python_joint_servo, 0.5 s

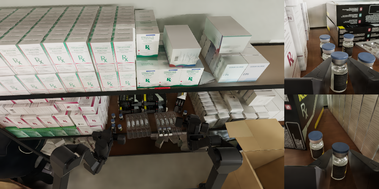R joints -2 108 33 52 15 6, 436 -370 54, 88 -29 -38, -31 -95 1, 16. L joints -35 123 31 83 -23 -3, 398 118 50, 97 -19 -15, -19 -98 -2, 16. Camera -44 -36 853, 66 -4 -75, -6 -100 0
right.servo_j([-0.032, 1.878, 0.572, 0.904, 0.258, 0.098])
right.gripper.move(0.016)
left.servo_j([-0.605, 2.148, 0.535, 1.444, -0.409, -0.052])
left.gripper.move(0.016)

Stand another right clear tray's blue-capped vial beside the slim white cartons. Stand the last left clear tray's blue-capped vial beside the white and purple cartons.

right.servo_j([-0.035, 1.933, 0.562, 0.989, 0.259, 0.098])
right.gripper.move(0.003)
left.servo_j([-0.604, 2.211, 0.544, 1.512, -0.409, -0.046])
left.gripper.move(0.009)
